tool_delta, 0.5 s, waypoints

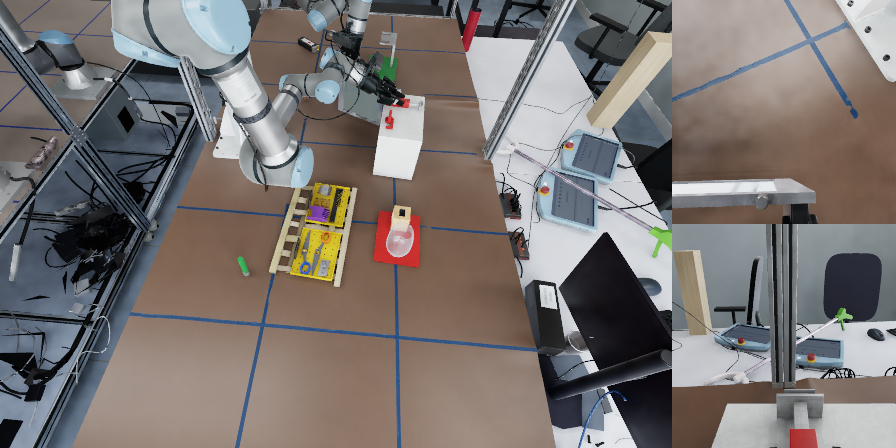R 255 789 1119, 90 41 -17, -19 0 -98, 39. L 47 825 1329, -19 96 -18, -85 -7 53, 14. Camera 1014, 1 82 57, 100 -1 0

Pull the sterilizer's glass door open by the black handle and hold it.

R539575399500471500501 L531501508505502483487
